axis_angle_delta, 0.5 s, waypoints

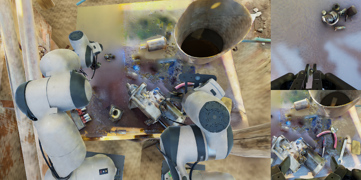R 343 -150 388, 44 1 -90, 1 -100 0, 89. L 587 361 28, -1 -1 -100, -24 -97 1, 12. Camera 94 3 1139, 32 6 -95, 11 -99 -3

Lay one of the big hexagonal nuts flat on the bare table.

left position: 0.1 0.3 -1.5; rotation: 0.34 -0.51 -0.79 1.4; gripper: 0.0
